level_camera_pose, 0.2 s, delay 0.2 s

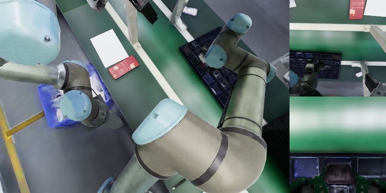R 335 712 375, 0 100 0, -49 0 87, 47. L 4 339 364, 42 87 24, -54 3 84, 88. Camera 765, 0 96 27, 100 0 0
R584678344500600500451500587047 L501585341542587524446503584088

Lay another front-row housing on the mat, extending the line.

R583677343500600500451500587008
